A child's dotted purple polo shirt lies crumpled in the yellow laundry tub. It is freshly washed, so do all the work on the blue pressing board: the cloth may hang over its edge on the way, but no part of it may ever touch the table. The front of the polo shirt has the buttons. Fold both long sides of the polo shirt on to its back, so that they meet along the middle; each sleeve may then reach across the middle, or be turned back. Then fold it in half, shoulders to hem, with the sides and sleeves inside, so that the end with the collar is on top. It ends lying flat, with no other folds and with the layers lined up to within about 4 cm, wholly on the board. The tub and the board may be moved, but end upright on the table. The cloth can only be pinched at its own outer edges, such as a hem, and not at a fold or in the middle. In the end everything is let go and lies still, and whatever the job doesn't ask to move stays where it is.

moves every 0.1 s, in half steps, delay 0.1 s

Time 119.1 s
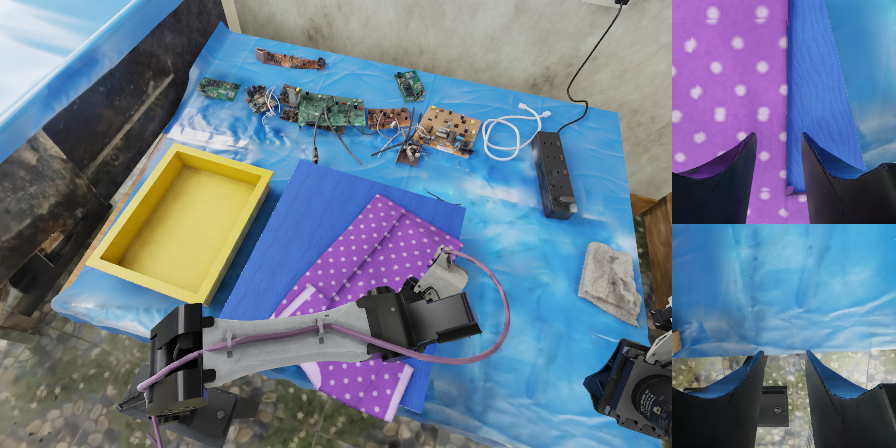C562 R593645261516583553595501470030 L533675290535582544579499439033

L498514499
L498514499
L499514498
L499512498
L500512500
L500512500
L500510500
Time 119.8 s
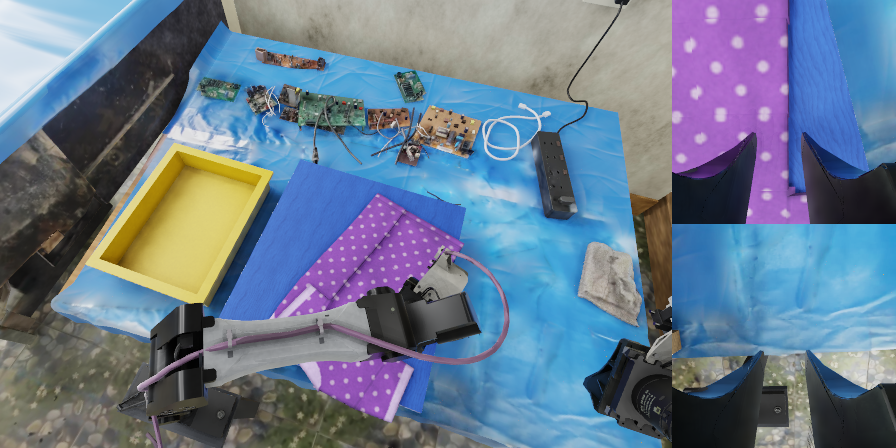C562 R593645261516583553595501470030 L533675290535583544579499438033

L500510500
L500510500
L500508500
hold
hold
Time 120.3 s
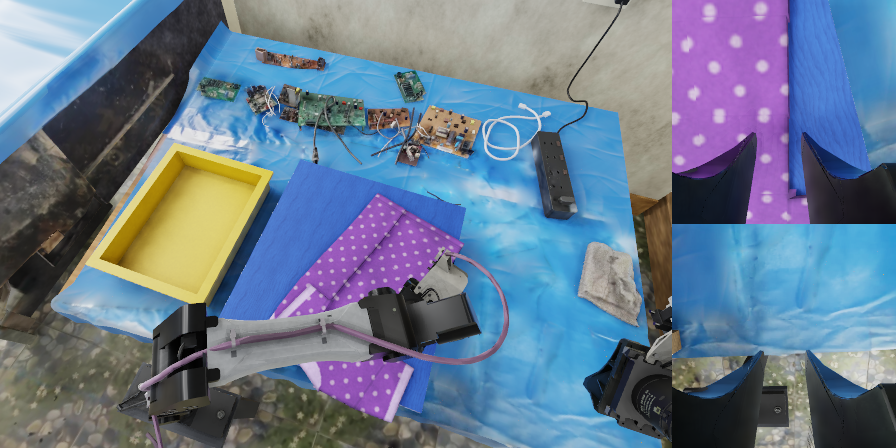C562 R593645261516583553595501470030 L532676290534583544578500438033

hold
L500500500500498500466
L500500500500498500466
L500500500500500500485
L500498500500500500490
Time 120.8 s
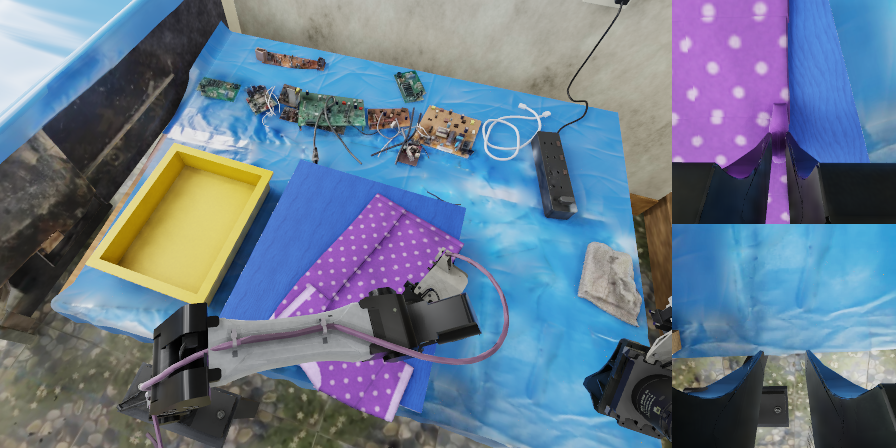C562 R593645261516583553595501470030 L532677290534583544578500438010

L500498500499500498490
L500498500499500498490
hold
L500496500
L500496500
L500496500
L500494500
L500494500
L500494500
L500494500
L500494500
L500494500
L500494500
L500494500
L500494500
L500494500
L500494500
L500494500
L500494500
L500494500
L500494500
L500496500
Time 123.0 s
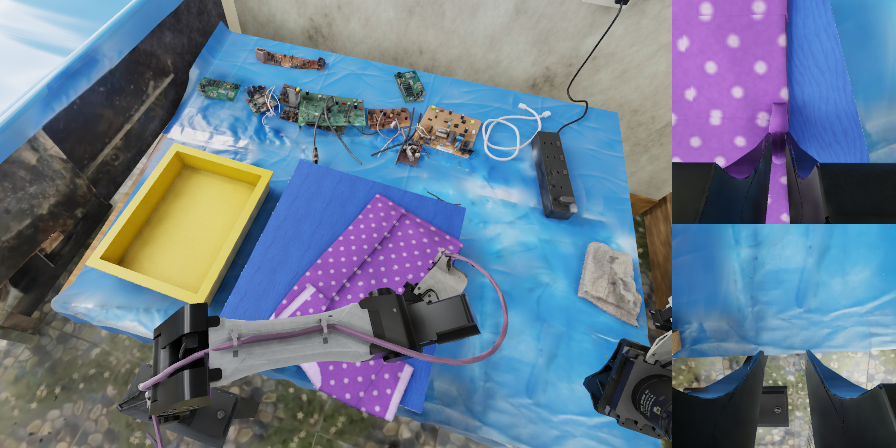C562 R593645261516583553595501470030 L532677289534583543578500438010

hold
hold
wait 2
L498478499497500497491
L495456495494500493491
L489434497490498488491
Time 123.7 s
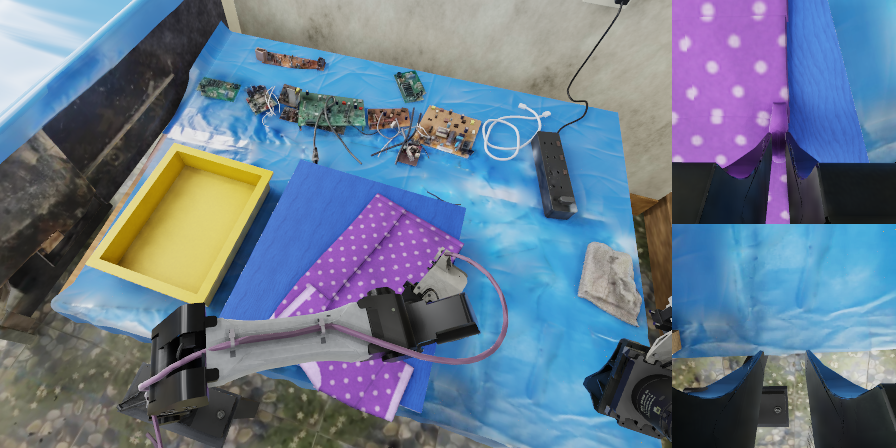C562 R593645261516583553595501470030 L532676289535584543578499438010

L493418498489498482491
L493408506487498477491
L489408511484500473491
L480412518482500472491
L474418520478502473491
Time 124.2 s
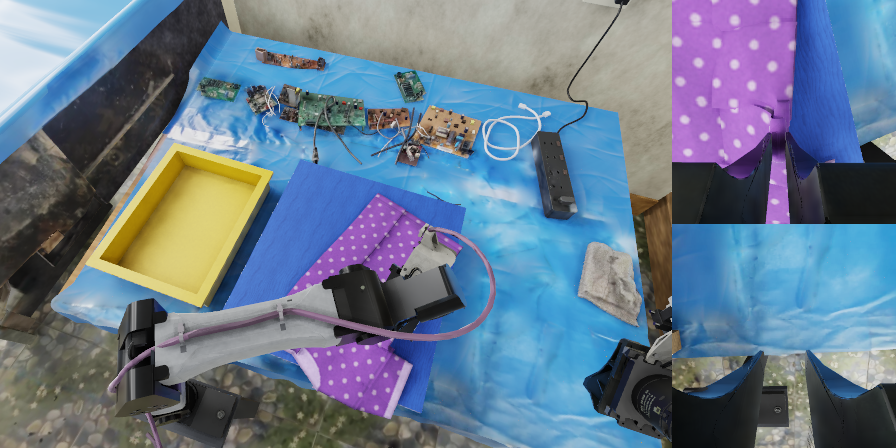C562 R593645261516583553595501470030 L527662291543582538579486440010

L466432520476504474491
L462448521474506474491
L458464520472508473491
L458474522471510471491
L458486520471512471491
